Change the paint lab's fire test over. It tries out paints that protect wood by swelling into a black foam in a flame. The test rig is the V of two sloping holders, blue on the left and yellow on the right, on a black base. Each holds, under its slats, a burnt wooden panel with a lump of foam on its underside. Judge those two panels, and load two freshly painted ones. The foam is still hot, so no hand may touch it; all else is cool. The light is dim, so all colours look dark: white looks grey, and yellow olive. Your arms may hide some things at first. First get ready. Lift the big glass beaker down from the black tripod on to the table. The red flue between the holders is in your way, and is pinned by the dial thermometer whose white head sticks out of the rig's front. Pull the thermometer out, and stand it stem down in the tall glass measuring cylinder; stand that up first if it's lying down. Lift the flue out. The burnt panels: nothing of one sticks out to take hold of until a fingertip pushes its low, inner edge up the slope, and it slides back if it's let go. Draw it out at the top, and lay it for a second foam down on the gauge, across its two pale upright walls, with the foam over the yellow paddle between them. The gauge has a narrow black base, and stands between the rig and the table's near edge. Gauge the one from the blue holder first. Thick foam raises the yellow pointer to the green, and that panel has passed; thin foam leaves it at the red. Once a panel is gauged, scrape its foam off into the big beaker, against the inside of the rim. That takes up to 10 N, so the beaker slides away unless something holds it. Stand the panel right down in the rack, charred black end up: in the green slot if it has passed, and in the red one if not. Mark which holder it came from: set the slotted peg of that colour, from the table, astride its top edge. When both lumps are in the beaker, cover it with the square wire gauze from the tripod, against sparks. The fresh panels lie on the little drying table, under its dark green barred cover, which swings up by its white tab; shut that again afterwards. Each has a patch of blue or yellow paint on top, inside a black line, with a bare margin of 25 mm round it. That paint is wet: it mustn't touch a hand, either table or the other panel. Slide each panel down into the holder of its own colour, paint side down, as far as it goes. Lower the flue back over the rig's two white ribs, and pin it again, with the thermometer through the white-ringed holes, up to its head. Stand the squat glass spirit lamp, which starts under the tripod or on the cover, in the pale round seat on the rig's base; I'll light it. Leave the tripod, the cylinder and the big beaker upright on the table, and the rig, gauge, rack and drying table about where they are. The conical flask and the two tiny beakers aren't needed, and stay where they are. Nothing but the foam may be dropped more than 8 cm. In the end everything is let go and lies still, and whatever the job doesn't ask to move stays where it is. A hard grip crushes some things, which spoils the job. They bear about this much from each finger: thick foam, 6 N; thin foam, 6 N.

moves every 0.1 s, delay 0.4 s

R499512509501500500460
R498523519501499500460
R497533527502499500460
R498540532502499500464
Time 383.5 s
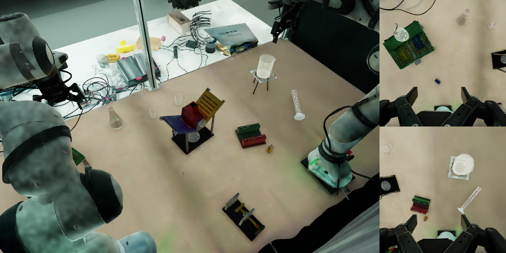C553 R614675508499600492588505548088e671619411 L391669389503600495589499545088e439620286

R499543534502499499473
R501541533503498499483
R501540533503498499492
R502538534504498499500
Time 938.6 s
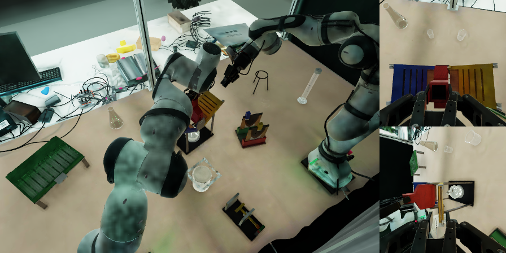C553 R544719479436557448544582537029e657627432 L504714446484597519576500564037e472640320

L500514501
L500513502
L500514502
L500515502
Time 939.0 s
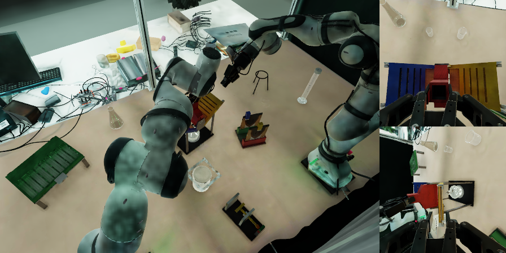C553 R544719479436557448544582537029e657627432 L505718446484597520576500564037e472640320

L500515502
L500515502
L500513502
L500512502
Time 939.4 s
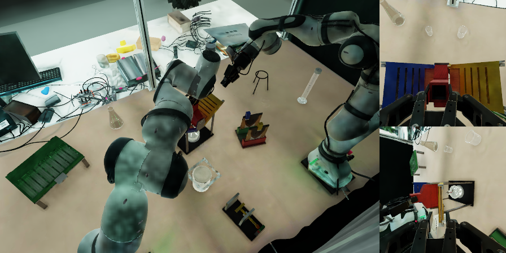C553 R544719479436557448544582537029e657627432 L505721445484597520576499564037e472640320

L500510502
L500510502
L500509502
L500507502
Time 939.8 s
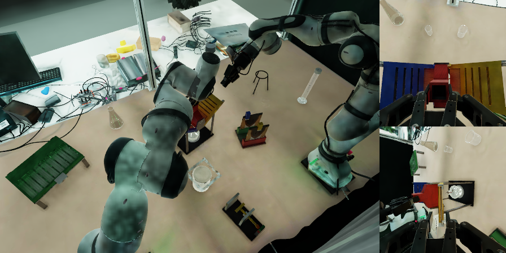C553 R544719479436557448544582537029e657627432 L505722446484597520576499564037e472640320

L500503501
hold
hold
hold
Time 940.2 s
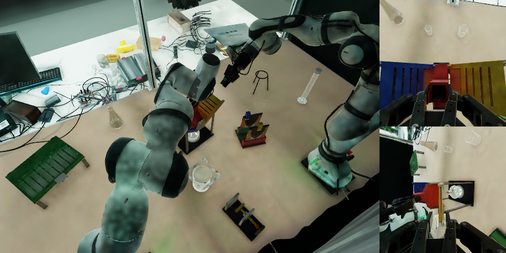C553 R544719479436557448544582537029e657627432 L505724446484597520576500564037e473640321

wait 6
R514497505498502497532 L500501501499500500526
R528495510496504494532 L500501500499500500526
R542492514494505492530 L500501500499500500526
R540491510495504492521 L501497502501501499518
R546490508495504491512 L504479500502500499508
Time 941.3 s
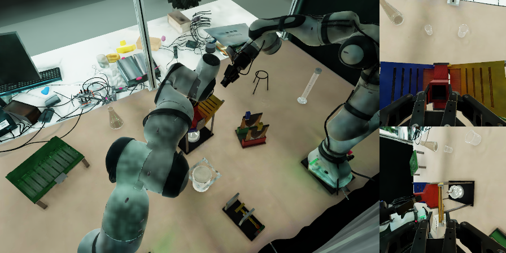C553 R544719479436557448544582537031e657627432 L505724446484597520576500565037e473641321

R549490506495504489500 L506464498
R554491505495505487500 L507453493501500498500
R546493502496504489500 L505459491
R548493501496504489500 L503468487500497496500
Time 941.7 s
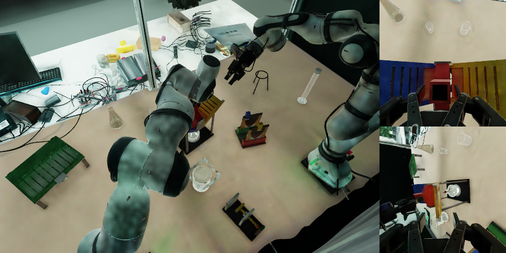C553 R551717484436557449549582530060e659627432 L505727445483597518576502565063e473642322

R550493501495504489500 L501478485500494494500
R555493503494505488500 L500485483500491492500
R547494501495504490500 L498489484500492493500
R548494501495505489500 L496492482500490492500
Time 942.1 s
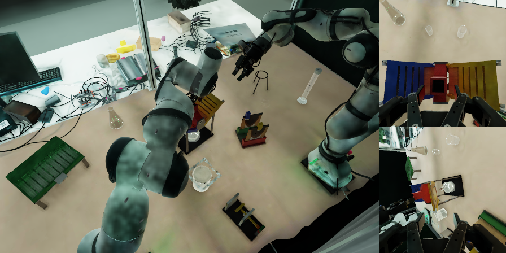C553 R562715489437559449556579524062e662626431 L507717445484597519576500565063e473641321

R549494501495505488500 L495493479500488491500
R553493502494505487500 L495494478501487490500
R545493500495504489500 L495494481501489491500
R546492502495504490500 L495495481502489491500
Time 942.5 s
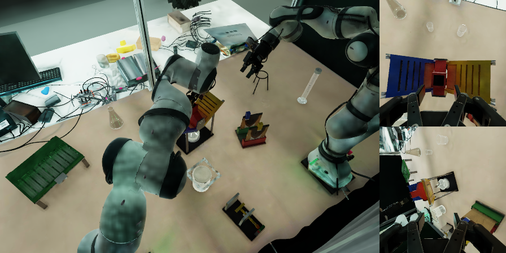C553 R574713492439561449562576517062e665625430 L508713444490598517571495570063e471639319

R547492504495505489500 L495495481502488490500
R552491506494505488500 L495496480503487488500
R543491505495504490500 L495496482503490490500
R544491506495504489500 L494495481502489490500
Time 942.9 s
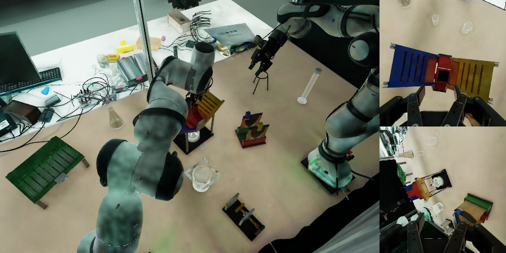C553 R586711495442563449569572510062e667624428 L508713440496599515563491577063e469636317

R545492507495504488500 L494495480502488490500
R550492508494505487500 L495495479502486489500
R541493506495504490500 L495496482503489491500
R543495507494504490500 L494496481503489490500
